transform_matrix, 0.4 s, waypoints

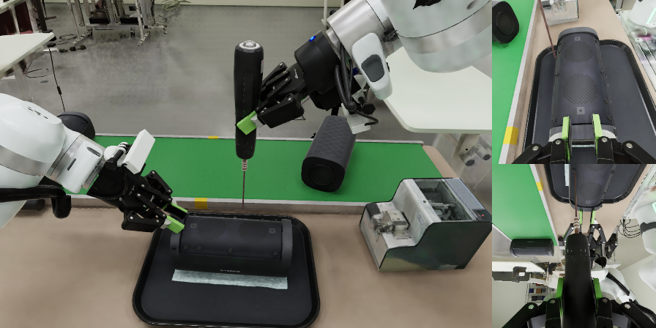R 394 -7 320, 0 76 -64, -100 0 -1, 37. L 368 121 115, -6 -77 -63, -100 8 0, 30. Camera -51 -4 576, 79 -1 -62, 0 -100 1
right matrix: 0.007 -1.000 0.000 0.394 -0.645 -0.005 0.765 -0.007 -0.765 -0.005 -0.645 0.320; gripper: 0.037
left matrix: -0.048 -0.997 -0.063 0.368 -0.627 0.079 -0.775 0.121 0.777 0.002 -0.629 0.115; gripper: 0.030

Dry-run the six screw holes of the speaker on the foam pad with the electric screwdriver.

right matrix: 0.000 -1.000 -0.002 0.394 -0.639 -0.001 0.770 0.003 -0.770 0.002 -0.639 0.317; gripper: 0.000
left matrix: -0.049 -0.997 -0.065 0.366 -0.636 0.081 -0.767 0.123 0.770 0.004 -0.638 0.108
